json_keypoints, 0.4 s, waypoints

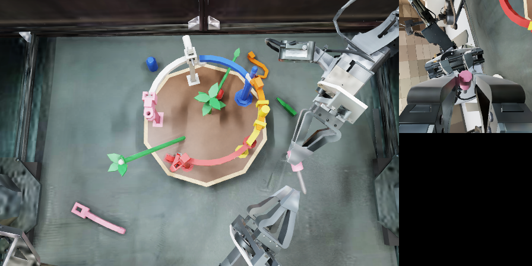R 67 -129 265, -69 60 -40, 33 -23 -92, 14. L 10 -126 245, 73 -67 13, -27 -10 96, 19. Camera 2 5 718, 22 1 -98, -1 -100 -1
{"right": {"points": [150.3, -200.9, 313.2, 61.4, -125.2, 280.7, 72.6, -133.0, 249.6]}, "left": {"points": [-77.8, -45.6, 229.7, 4.4, -128.3, 264.0, 14.8, -124.3, 226.5]}}

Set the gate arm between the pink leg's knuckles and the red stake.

{"right": {"points": [150.3, -200.9, 313.2, 63.8, -126.8, 274.1, 70.5, -131.4, 255.8]}, "left": {"points": [-92.4, -30.9, 231.2, -10.0, -113.3, 266.0, 0.4, -109.4, 227.9]}}
